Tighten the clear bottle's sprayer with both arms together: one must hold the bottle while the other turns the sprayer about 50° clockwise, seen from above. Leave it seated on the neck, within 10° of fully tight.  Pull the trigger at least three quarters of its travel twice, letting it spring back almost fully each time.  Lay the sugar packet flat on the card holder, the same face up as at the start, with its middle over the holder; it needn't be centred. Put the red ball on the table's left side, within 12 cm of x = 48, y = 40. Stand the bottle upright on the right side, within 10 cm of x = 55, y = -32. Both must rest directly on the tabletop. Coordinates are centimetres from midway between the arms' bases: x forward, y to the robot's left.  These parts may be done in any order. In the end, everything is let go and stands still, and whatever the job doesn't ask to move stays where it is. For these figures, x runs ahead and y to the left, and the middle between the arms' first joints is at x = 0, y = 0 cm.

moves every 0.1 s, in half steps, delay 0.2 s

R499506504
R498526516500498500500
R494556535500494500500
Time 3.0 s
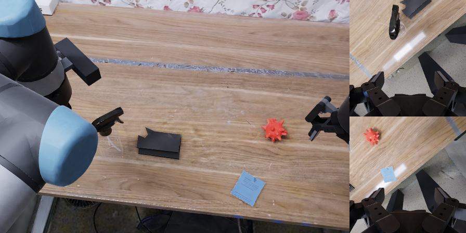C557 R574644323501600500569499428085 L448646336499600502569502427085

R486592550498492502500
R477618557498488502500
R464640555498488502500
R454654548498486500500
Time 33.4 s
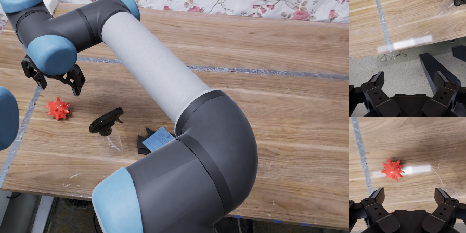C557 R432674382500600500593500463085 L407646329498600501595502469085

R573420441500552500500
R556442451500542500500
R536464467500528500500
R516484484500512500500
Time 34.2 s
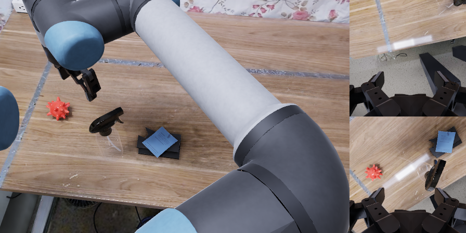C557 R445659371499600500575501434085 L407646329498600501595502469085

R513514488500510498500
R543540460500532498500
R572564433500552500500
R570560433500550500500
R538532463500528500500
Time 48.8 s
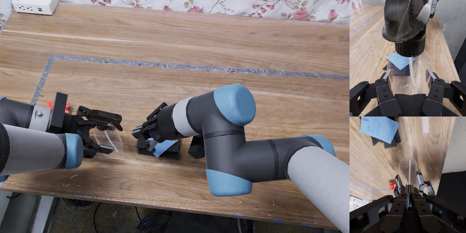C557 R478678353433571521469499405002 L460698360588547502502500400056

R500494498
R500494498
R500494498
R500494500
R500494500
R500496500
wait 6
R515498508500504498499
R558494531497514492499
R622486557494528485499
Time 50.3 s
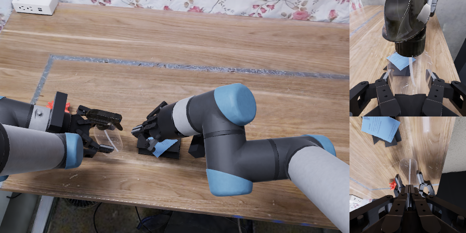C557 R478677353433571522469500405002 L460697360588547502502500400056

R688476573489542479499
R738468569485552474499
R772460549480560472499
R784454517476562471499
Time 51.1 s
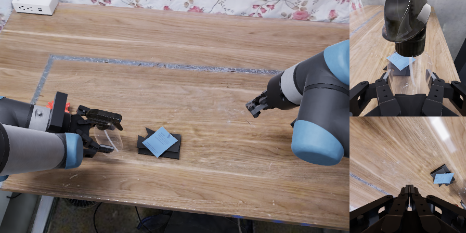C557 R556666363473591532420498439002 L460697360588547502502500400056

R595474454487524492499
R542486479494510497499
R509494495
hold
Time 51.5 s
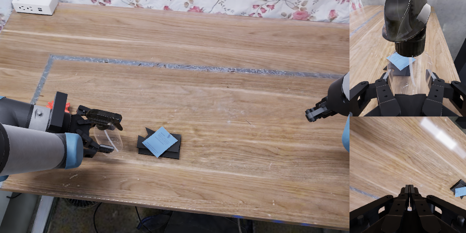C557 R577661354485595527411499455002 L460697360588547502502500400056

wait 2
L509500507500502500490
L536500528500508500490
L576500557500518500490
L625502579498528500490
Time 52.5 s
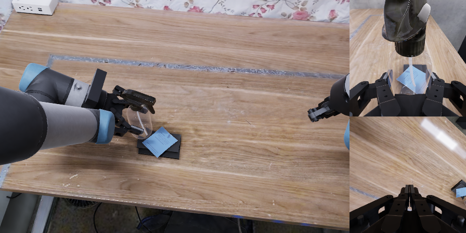C557 R577661354485595527411499455002 L489697377587547483481500402056

L806514513498548500490
L807518476498546502490
L794518446498544502490
L764520421500540500490
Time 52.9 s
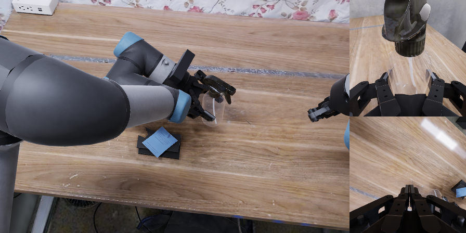C557 R577661354485595527411499454002 L543697382578547459453500412056

L721520414498534500490
L666518421498524500490
L602514445498514502490
L543512473500506500490
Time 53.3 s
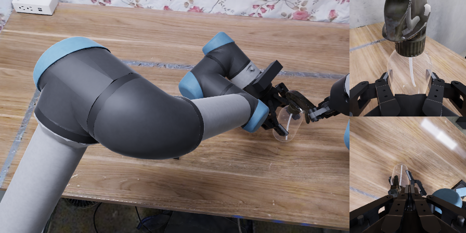C557 R577661354485595527411499454002 L585699368567547443435500424056

L509510493
L498510500
L498510500
L498510500
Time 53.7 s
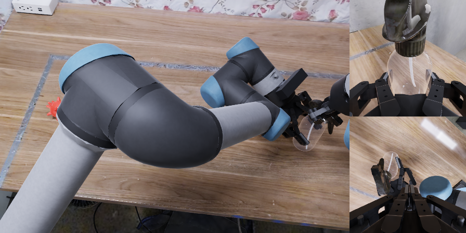C557 R577661354485595527411499454002 L591700364566547441433501426056

L498506500
hold
hold
hold
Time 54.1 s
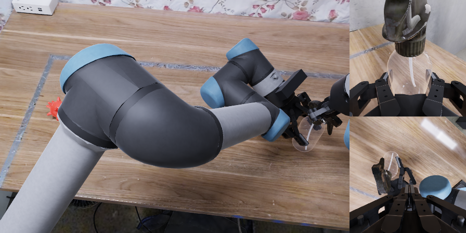C557 R577661354485595527411499454002 L591700364566547441433500426056

R500502500500500500540 L500512500
R500502500500500500540 L500520500
R500502500500500500540 L500524500
R500502500500500500540 L500518500
R500502500500500500540 L500512500
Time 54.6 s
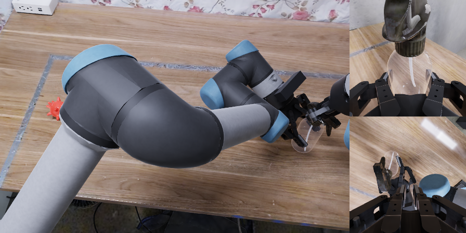C557 R577661354485595527411499454032 L591703365566547441433500426056

R500502500500500500540 L500508500
R500502500500500500536
R500502500500500500525
R500502500500500500513 L500500500500500502529
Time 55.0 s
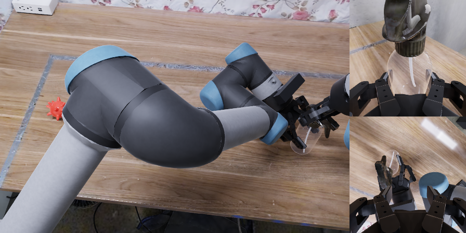C557 R577661354485595527411499454077 L591705365566547441433500426056

L500500500500500502529
L500500500500500500529
L500498500500500500521
L493492507500500500509
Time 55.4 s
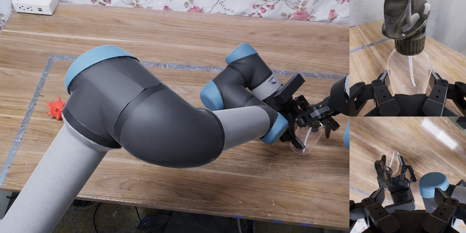C557 R577661354485595527411499454085 L591705365566547441433500426081

L484488514
L486486514
L488482516
L488478516
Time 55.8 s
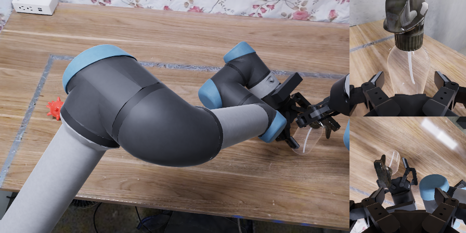C557 R577661354485595527411499454085 L588704366565547441433499426085

L488478516
L489476511
L491474511
L491470511
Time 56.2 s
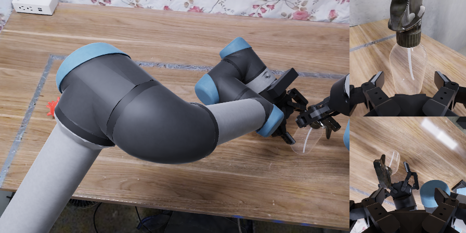C557 R577661354485595527411499454085 L586703368565547441433499426085

L493470511
L495472509
L495472509
L497474506
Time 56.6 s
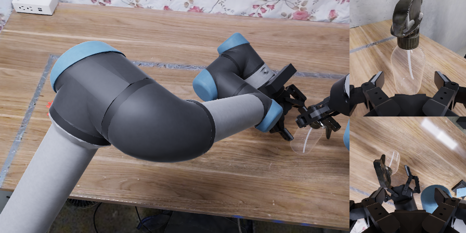C557 R577661354485595527411499454085 L584700370565547441433499426085

L497474506
L499474506
L499476506
L499476506
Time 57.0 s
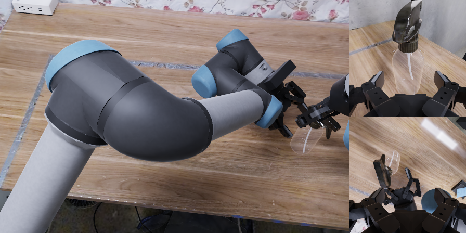C557 R577661354485595527411499454085 L584698370565547441433499426085

L499478504
L499478504
L499482504
L499482504
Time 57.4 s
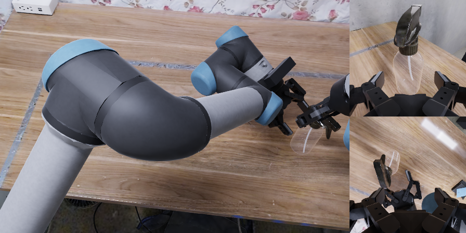C557 R577661354485595527411499454085 L583696371565547441433499426085

L500482504
L500480504
L500482504
L499482504
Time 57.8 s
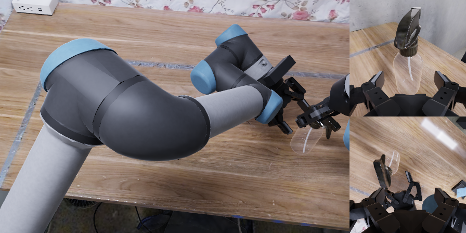C557 R577661354485595527411499454085 L583695371565547441433499426085

L500482504
L499482504
L500482504
L499482504
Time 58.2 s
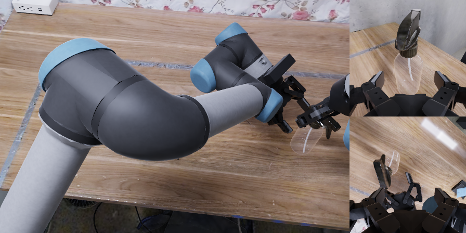C557 R577661354485595527411499454085 L583694371565547441433499426085

L500482502
L498482502
L500482502
L500486502
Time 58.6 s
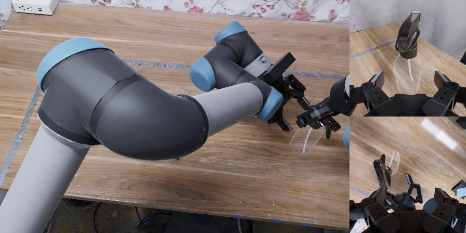C557 R577661354485595527411499454085 L582693372565547441433499426085

L500488502
L500488502
L500488502
L502488502
L502488502
L502492500
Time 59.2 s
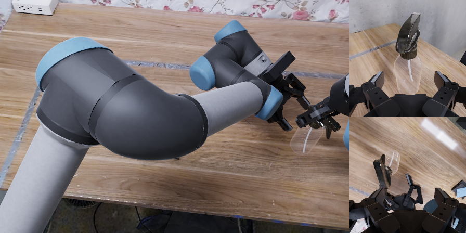C557 R577661354485595527411499454085 L582692372565547441433499426085

L500492500
L500492500
L500494500
L502494500
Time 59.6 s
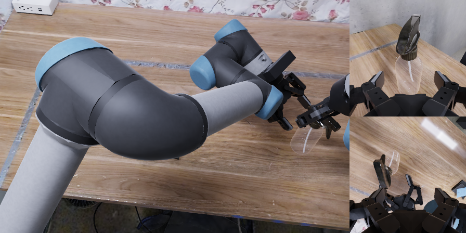C557 R577661354485595527411499454085 L582692372565547441433500426085

L502494500
L502496500
L500496500
L502496500
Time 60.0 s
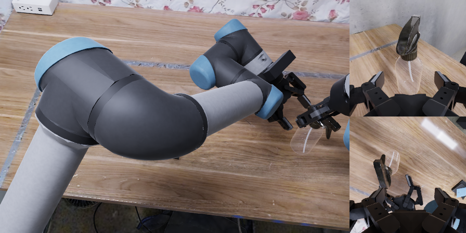C557 R577661354485595527411499454085 L582692372565547441433500426085

hold
hold
hold
hold
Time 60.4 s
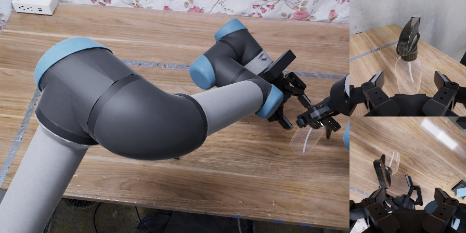C557 R577661354485595527411499454085 L582691372565547441433500426085

done
